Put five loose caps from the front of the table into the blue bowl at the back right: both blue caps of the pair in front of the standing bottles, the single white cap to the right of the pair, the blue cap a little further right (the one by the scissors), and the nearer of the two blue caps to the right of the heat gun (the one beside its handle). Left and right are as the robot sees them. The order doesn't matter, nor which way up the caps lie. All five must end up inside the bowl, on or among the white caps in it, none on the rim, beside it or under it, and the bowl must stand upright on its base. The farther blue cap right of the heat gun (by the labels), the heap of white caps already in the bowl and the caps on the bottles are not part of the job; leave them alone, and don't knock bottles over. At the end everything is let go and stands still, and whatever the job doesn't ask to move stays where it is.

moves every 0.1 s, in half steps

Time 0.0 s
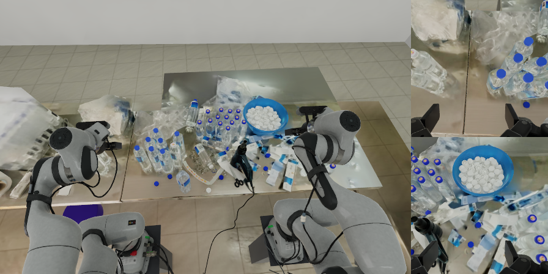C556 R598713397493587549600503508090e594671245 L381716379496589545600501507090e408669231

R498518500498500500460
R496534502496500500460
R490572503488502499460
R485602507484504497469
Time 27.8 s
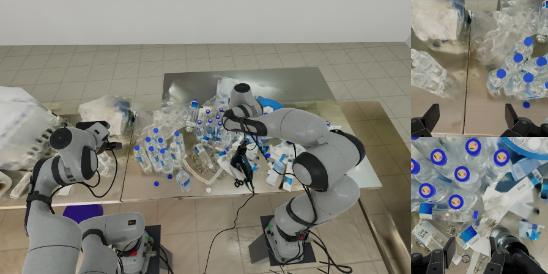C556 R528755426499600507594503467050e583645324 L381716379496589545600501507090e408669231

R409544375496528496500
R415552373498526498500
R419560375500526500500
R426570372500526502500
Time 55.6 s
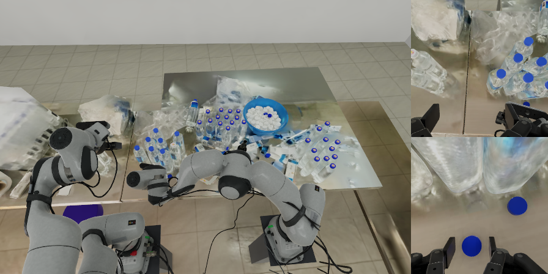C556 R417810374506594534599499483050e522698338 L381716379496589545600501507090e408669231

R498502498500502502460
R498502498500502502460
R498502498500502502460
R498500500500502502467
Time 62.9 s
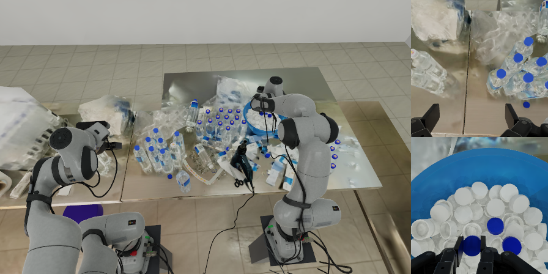C556 R588787492502598520600500493027e590672371 L381716379496589545600501507090e408669231

R501498492
R499496492
R499496492
R499496492
R501496492
R501496492
R501498492
R500498494
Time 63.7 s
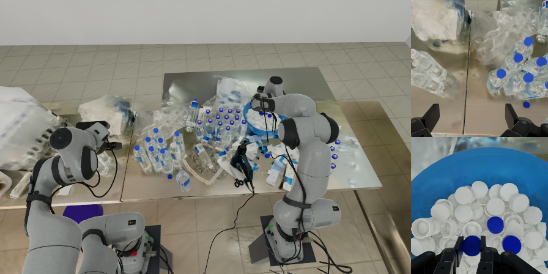C556 R588787492502598520600500493027e591672370 L381716379496589545600501507090e408669231

R500500496
hold
hold
hold
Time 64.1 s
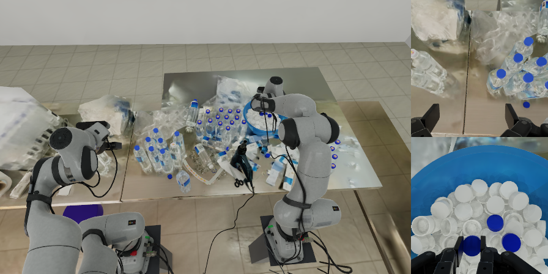C556 R588787491502598520600500493027e591672370 L381716379496589545600501507090e408669231

hold
hold
R500500502502500500517
R500500502502500500517
R500498502502500500517
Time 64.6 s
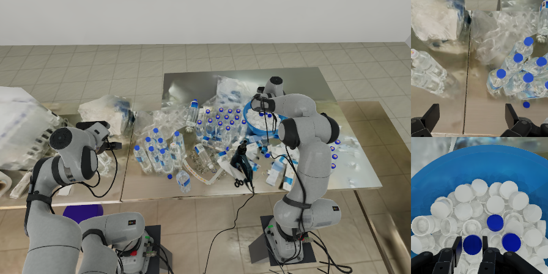C556 R588787491502598520600500493038e591672370 L381716379496589545600501507090e408669231

R500496502502500500512
R494482498
R488470493
R469442482504502500500
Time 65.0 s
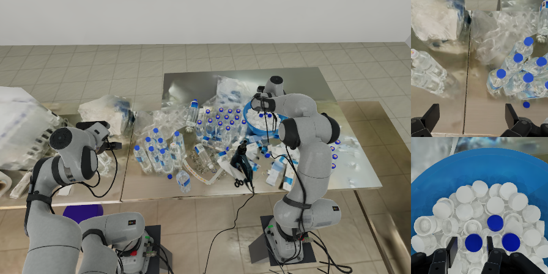C556 R587785491502598521600500493044e590670368 L381716379496589545600501507090e408669231

R452420468
R424396448504504498500
R401384428504508498500
R387384409504510496500
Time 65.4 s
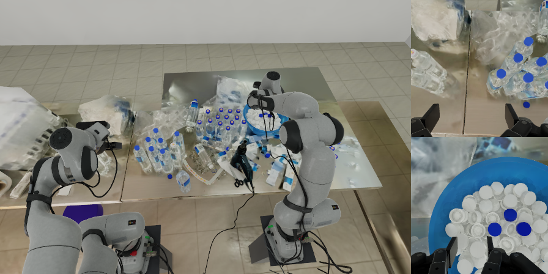C556 R575770486500597524600502493044e587662360 L381716379496589545600501507090e408669231

R381390399506510494500
R384404391507510492500
R388418389509510491500
R388430387509512491500
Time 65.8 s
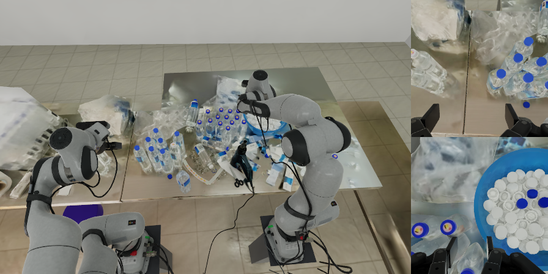C556 R554755472501596528599502490044e583652345 L381716379496589545600501507090e408669231

R386438387511512491500
R384444387511512493500
R382448387513512493500
R384452387513512493500
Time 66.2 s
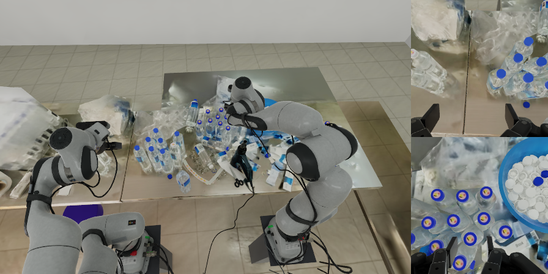C556 R533747454504595532599501486044e582647332 L381716379496589545600501507090e408669231

R384456389515512493500
R384462391515512493500
R382466393515514493500
R382472393517514493500
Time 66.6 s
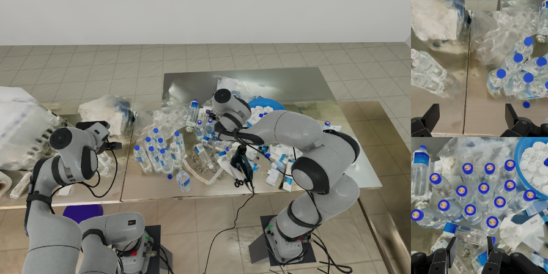C556 R512743435507593537598500482044e581645323 L381716379496589545600501507090e408669231

R380474397517514493500
R377480398517514493500
R375482402519512493500
R371486408519512493500
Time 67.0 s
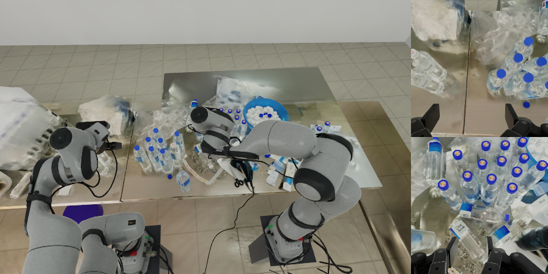C556 R493742415511590542597499478044e577645319 L381716379496589545600501507090e408669231

R364490413518514495500
R354502417518514497500
R345514422516514497500
R339530426514512497500
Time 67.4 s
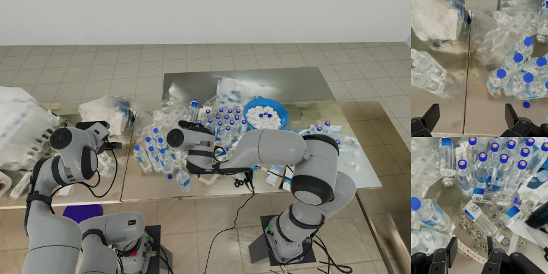C556 R475741396514587547597498474044e571646319 L381716379496589545600501507090e408669231

R337540429514512497500
R334554435514512499500
R334566437514514499500
R340588446514514501500
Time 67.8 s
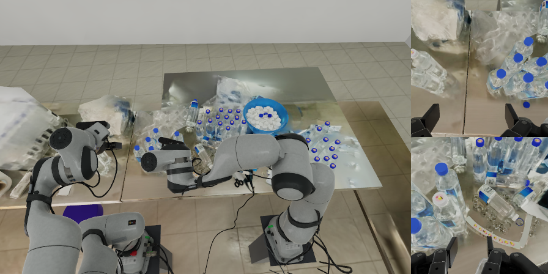C556 R455749380517584551596498471044e556654325 L381716379496589545600501507090e408669231

R345606454514514501500
R365632476512512501500
R384650497512512501500
R416656524510510501500
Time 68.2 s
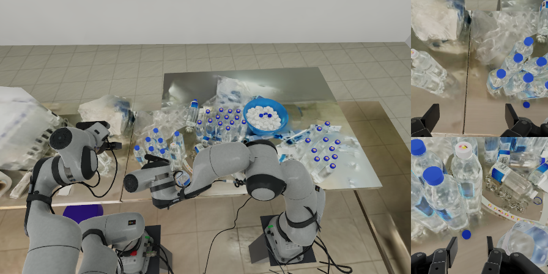C556 R439768371519583552595498469044e538667328 L381716379496589545600501507090e408669231

R441654542510510501500
R460634551510508503500
R470614554510506505500
R476588550510504507500
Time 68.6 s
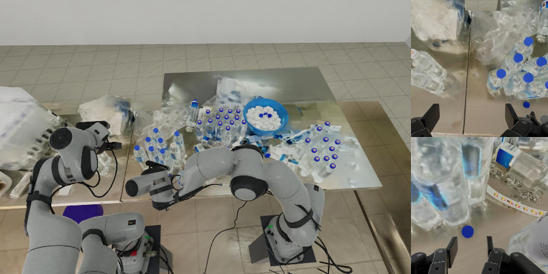C556 R437788375522583552594495467044e530679332 L381716379496589545600501507090e408669231

R481568545512504507500
R481550537512502507500
R481540533512502507500
R482534529510502507500
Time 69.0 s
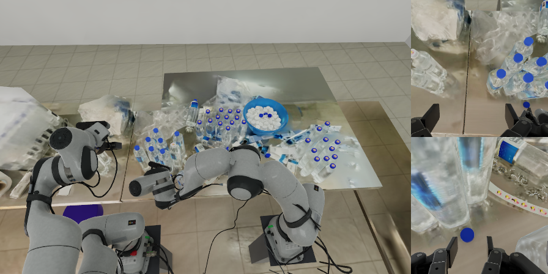C556 R437795378522583552594496466044e528682333 L381716379496589545600501507090e408669231

R482530529510502507500
R482524527510502507500
R480518525510502507500
R480514521510502507500
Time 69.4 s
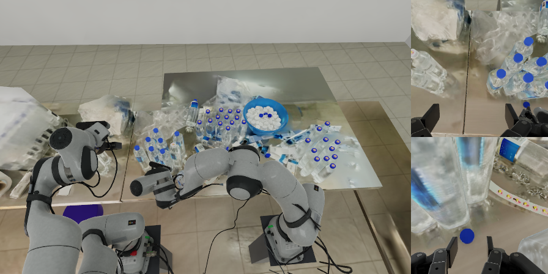C556 R437797379522583552594496466044e527683334 L381716379496589545600501507090e408669231

R480512521510502507500
R480512521510502507500
R480512521510502505500
R483512517508502505500
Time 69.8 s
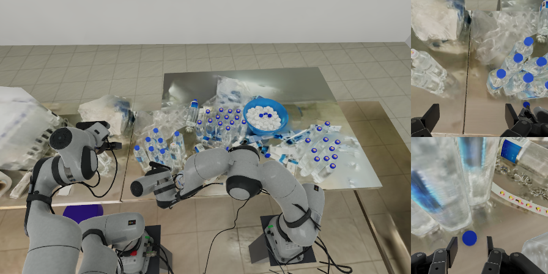C556 R437798380521582554594498466044e527684334 L381716379496589545600501507090e408669231

R485510511506502502500
R487506507
R492502501
R498496500
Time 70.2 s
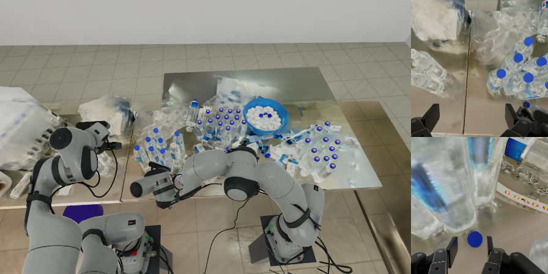C556 R434799381520581555594500465044e526686334 L381716379496589545600501507090e408669231

R502494500
R506494500
R506496500
R508496501
R508496501
R506496498
